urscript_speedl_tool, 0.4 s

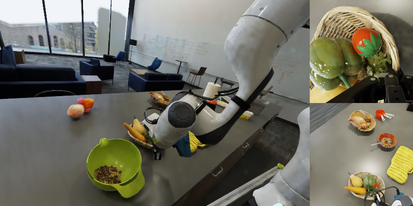R 89 425 423, -4 86 52, 7 52 -85, 5. Camera 476, 9 42 90, 98 -21 0

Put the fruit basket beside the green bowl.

speedl(in_tool([0.001, 0.000, 0.000, 0.00, 0.00, 0.00]), a=5)
rq_move(255)
